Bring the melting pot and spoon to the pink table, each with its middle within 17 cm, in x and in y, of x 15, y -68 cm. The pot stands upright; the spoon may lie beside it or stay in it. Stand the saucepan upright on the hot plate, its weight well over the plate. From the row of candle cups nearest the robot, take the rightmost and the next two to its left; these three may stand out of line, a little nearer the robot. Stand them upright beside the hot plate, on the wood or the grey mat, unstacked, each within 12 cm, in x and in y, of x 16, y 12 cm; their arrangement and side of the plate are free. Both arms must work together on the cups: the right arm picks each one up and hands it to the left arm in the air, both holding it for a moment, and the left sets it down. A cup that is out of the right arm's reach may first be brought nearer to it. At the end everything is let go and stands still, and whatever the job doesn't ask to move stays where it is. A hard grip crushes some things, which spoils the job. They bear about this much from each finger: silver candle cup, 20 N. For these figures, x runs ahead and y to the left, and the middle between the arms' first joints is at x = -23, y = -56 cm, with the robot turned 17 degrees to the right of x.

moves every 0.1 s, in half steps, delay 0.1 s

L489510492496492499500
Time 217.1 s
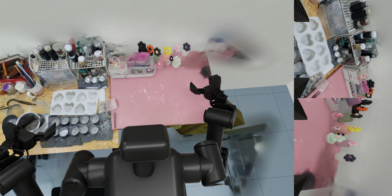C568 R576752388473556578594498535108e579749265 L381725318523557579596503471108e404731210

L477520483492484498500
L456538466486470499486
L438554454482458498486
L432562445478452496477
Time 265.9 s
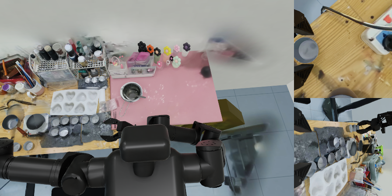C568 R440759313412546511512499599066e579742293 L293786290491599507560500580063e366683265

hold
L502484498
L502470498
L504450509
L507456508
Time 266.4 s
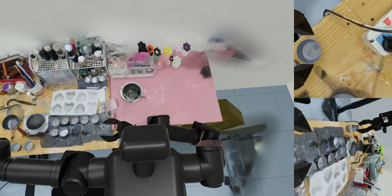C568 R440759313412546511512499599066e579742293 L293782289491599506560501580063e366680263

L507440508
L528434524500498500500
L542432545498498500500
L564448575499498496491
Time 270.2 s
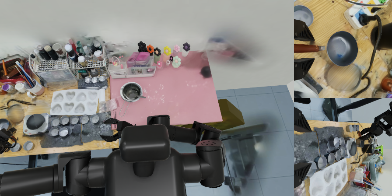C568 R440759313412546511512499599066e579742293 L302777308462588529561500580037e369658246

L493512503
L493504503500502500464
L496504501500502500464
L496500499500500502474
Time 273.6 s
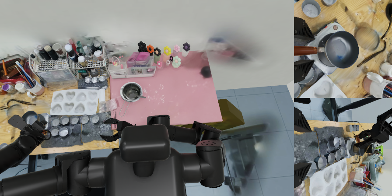C568 R440759313412546511512499599066e579742293 L349764316462588528561500579044e377642239

L528444485502500500508
L530438484500500500512
L532436484500502500508
L523450488502502500507
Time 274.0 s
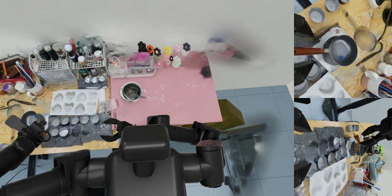C568 R440759313412546511512499599066e579742293 L353754312462588528560501580055e384634234

L517468495
L513486499
L506494501
hold
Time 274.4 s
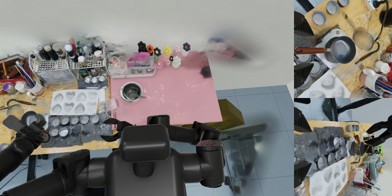C568 R440759313412546511512499599066e579742293 L356748310462588529561500579059e390630230

hold
hold
hold
hold
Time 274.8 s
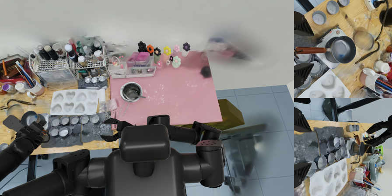C568 R440759313412546511512499599066e579742293 L356748310462588529561500579060e390630229

hold
hold
hold
hold
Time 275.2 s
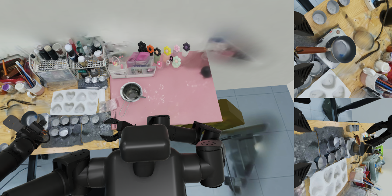C568 R440759313412546511512499599066e579742293 L356748310462588529561500579060e390630229

hold
hold
hold
hold
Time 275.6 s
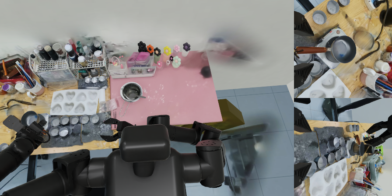C568 R440759313412546511512499599066e579742293 L356748310462588529561500579060e390630229

done
